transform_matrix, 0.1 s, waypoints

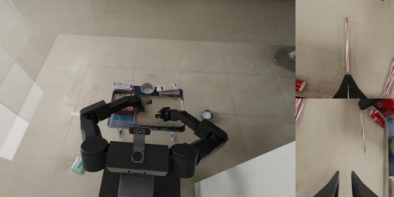R 428 -105 47, 38 61 -70, 82 14 56, 17. L 441 22 54, 8 -33 -94, -97 -24 0, 1. Camera -180 -43 1248, 52 2 -85, 7 -100 1
right matrix: -0.440 0.815 0.377 0.428 0.782 0.141 0.607 -0.105 0.442 0.562 -0.699 0.047; gripper: 0.017
left matrix: 0.228 -0.970 0.082 0.441 -0.913 -0.242 -0.329 0.022 0.339 0.000 -0.941 0.054; gripper: 0.001

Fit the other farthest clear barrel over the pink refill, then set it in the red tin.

right matrix: -0.213 0.941 0.262 0.411 0.837 0.037 0.546 -0.161 0.504 0.336 -0.796 0.054; gripper: 0.018
left matrix: 0.227 -0.970 0.082 0.440 -0.912 -0.242 -0.331 0.022 0.341 0.001 -0.940 0.054; gripper: 0.000
